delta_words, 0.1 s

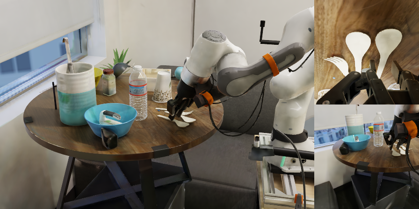R 66 560 1206, -30 90 31, -71 1 -71, 34. Camera 590, 0 39 92, 100 0 0

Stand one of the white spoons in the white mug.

R left 3 down 12 away 1 cw 1 open 1
